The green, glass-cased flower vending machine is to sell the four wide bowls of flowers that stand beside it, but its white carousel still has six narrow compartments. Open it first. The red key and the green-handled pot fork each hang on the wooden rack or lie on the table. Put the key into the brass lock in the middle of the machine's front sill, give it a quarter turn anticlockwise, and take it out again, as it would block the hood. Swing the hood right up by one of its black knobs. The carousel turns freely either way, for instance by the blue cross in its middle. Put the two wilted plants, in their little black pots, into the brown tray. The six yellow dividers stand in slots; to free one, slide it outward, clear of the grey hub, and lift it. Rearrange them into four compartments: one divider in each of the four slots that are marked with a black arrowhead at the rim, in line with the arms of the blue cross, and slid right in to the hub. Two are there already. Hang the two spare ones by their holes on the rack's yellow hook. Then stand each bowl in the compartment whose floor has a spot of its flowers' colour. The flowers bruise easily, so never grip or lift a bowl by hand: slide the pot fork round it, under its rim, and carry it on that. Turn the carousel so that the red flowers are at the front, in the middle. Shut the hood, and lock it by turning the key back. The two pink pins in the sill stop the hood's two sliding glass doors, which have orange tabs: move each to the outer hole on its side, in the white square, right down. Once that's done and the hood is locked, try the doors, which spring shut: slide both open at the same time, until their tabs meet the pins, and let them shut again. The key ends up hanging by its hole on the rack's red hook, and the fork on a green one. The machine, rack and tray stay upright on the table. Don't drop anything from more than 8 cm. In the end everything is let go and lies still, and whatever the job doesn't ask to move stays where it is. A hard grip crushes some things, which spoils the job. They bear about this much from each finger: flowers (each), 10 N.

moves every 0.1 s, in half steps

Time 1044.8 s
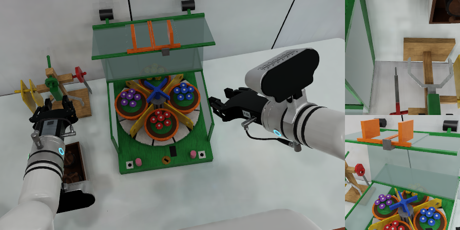C565 R521643326454570555582509556032e611579282 L436659331482548586402501479029e409598235

R493452533491504502500e491440531 L510478502482506496500
R489436543493504503500 L513468505481506494500
R495462525 L505480503488502498500
R492458527496502499506 L506478511488502498495
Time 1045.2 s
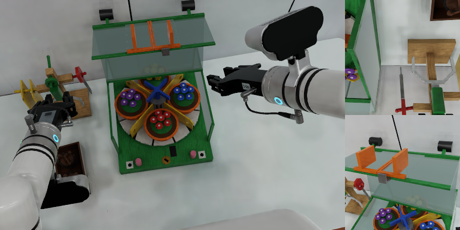C565 R519634332455572553584513553033e609568287 L438656331486559580402501482029e406589241

R491452531490506500506 L513478515480504496495
R484432546492506500500 L515464526480506496500
R491460525 L511476517488504498500
R488458526496506499500 L508476522488502498495
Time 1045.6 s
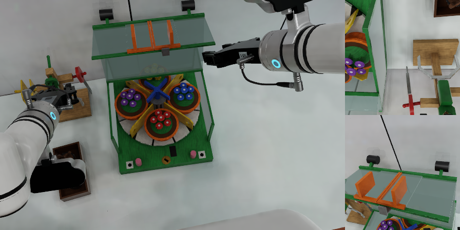C565 R517625339457575550586516549037e605557291 L440652334490569572401502485025e405578249

R489454534493508496500 L511480527480502496495
R482436547493510496500 L514464542480502496500
R488462526495506497500 L511476527488500498500
R483470531497508495507 L512476529486498497500
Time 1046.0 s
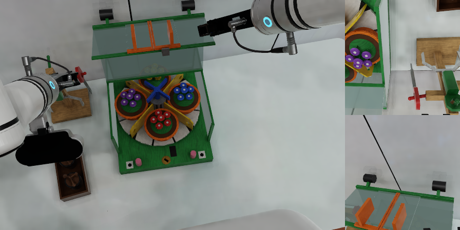C565 R515616346462579549589516543038e598550294 L442648339492578562401501485021e409568257

R482472547492516490507 L513482533474498497500
R475470542493512492505 L518474539481498494500
R471494539496514491500 L520482531481496494500
R475516550497520485500 L515494524473494494500
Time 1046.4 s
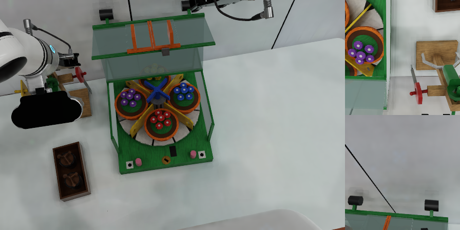C565 R512613357475583549595511530043e584548299 L442645346492588547402500482021e417562265

R475512534498512489500 L518490520481494494500
R472524527500508492500 L520496510483494494500
R480544537500514488500 L511502504478496497500
R477546534500512488500 L515500507480494496500
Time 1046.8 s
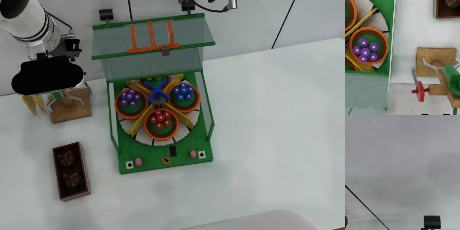C565 R508620365486585551598504520043e569550301 L443644348492594534403500477021e427561271

R477530520502506492500 L518502504487496495500
R485526515501504496500 L514502501494500499500
R490526516500504498500 L510500500
R493524515 L506500499
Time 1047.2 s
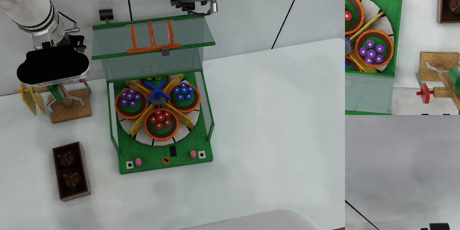C565 R506625369491585552599501516043e561554301 L445644349493595530403500476021e433561274

R494520511502500498500
R496516509
R498514510
R500512508
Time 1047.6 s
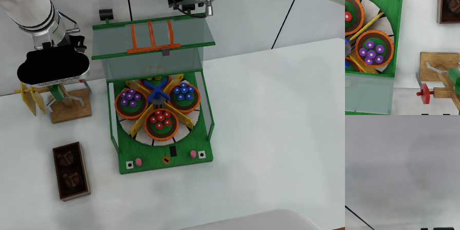C565 R505628371491585552599501516043e558556301 L445644348493595530403500476021e433561274

R499512506
R500512508
R500512508
R501508504
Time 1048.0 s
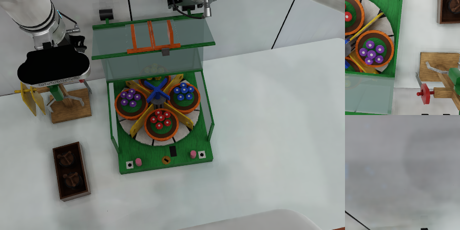C565 R505631372491585552599501516043e557557301 L445644348493595530403500476021e433561274

R500504502500500498495
R502500502500500498495
R500498500500500500490
R500498500500500500490
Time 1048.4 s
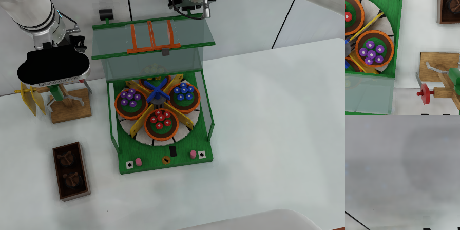C565 R505631372491585552599500516035e557558300 L445644348493595530403500476021e433561274

R502500500500500500490
R502500500500500500490
R502500500500500500490
R500500500500500500490
